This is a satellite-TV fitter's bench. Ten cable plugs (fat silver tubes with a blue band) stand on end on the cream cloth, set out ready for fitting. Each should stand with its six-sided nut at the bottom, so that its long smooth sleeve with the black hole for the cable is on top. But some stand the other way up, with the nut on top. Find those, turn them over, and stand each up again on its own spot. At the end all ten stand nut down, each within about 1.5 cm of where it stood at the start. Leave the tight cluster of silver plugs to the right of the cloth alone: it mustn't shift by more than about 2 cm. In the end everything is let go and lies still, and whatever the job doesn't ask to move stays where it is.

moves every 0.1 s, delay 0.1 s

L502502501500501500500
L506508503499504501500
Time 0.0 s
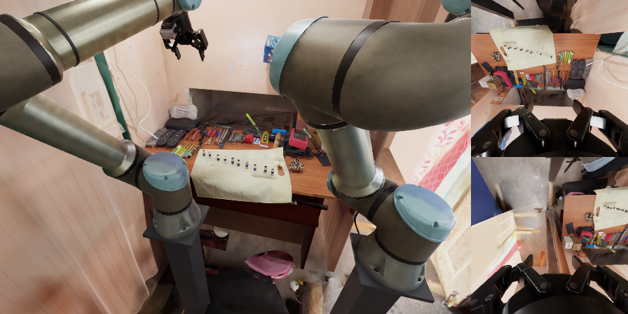C534 R640544427510589545403499525088 L460542472512587547403501523088

L514516506498508502500
L521525509497513502500
L528534510496517502500
L533542511495521502500
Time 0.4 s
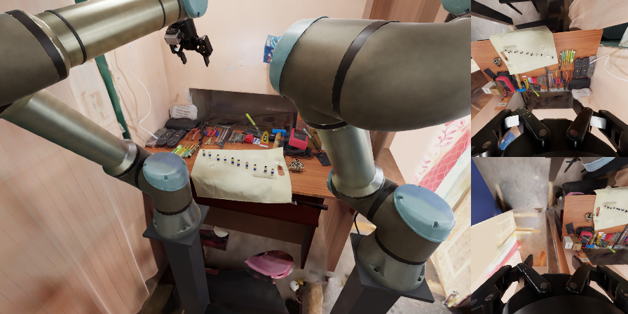C534 R640544427510589545403499525088 L467550475517589542407500537088

L536549510495524503500
L539555509495527502500
L539560505496529501500
L540564502496531500500
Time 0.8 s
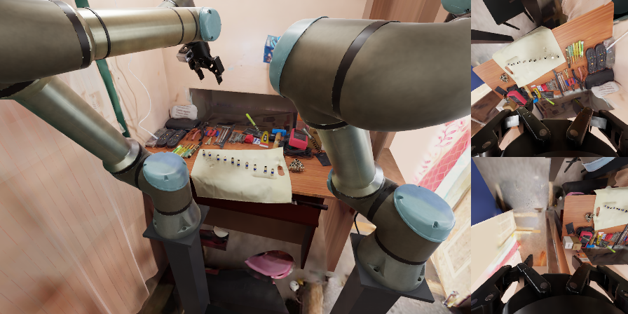C534 R640544427510589545403499525088 L479566478525592531421500561088

L538566497497532499500
L537567493497533498500
L534566487498533496500
L532565483498533494500
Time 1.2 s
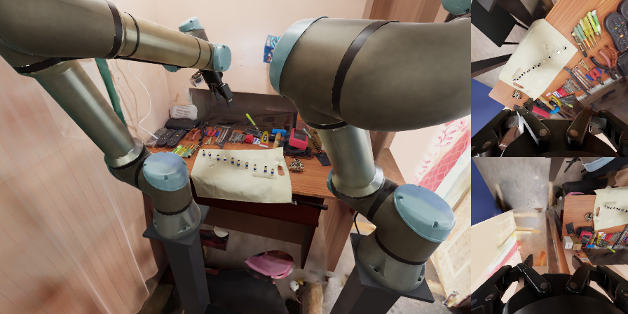C534 R640544427510589545403499525088 L494593476537592513456505589088

L528562478499532493500
L524557475500531492500
L520552472501529491500
L518547471501527490500
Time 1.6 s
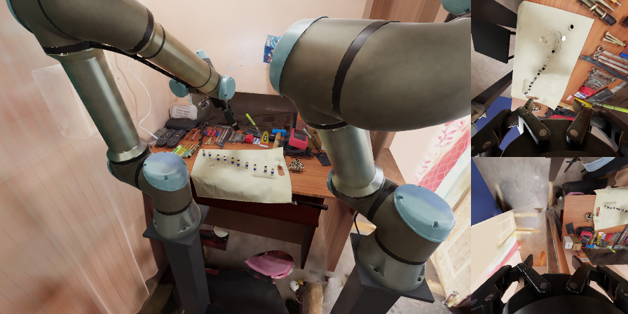C534 R640544427510589545403499525088 L502612469547588498489508599088

L514541470501525489500
L511535471502522489500
L508529473502519490500
L506523476502516491500
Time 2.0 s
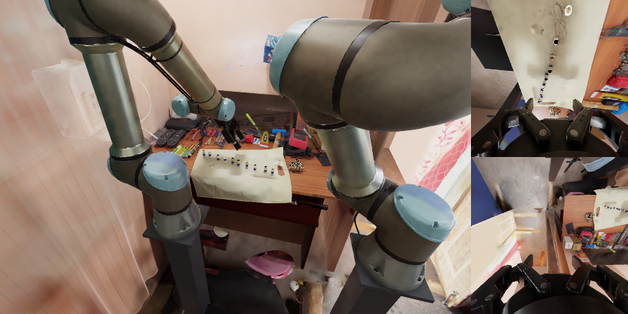C534 R640544427510589545403499525088 L508628457556581483524505597088

L504517480502513493500
L503512485502509494500
L502507491501505496500
L501503496500502498500
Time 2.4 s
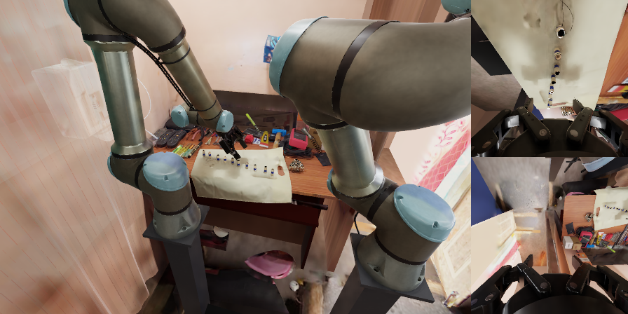C534 R640544427510589545403499525088 L509632451559577477535500593088

hold
hold
hold
hold
L501502501500500500460
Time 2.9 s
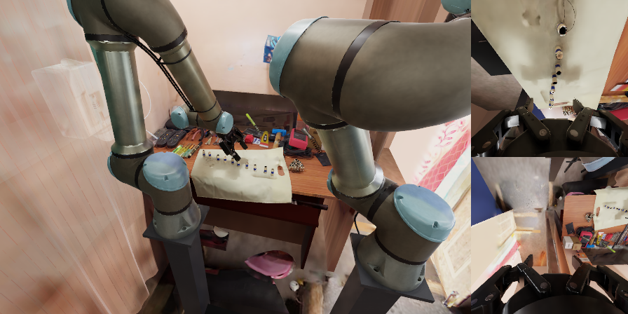C534 R640544427510589545403499525088 L509633450560576476537500593088

L502505500500500500460
L502507500500500500460
L502507499500500500460
L502507500500500500470
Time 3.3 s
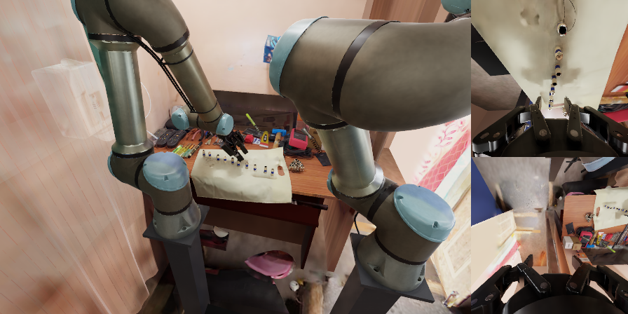C534 R640544427510589545403499525088 L509634451560576476536500593051

L502507500500500500477
L502507500500501500489
L502507499
L503510499
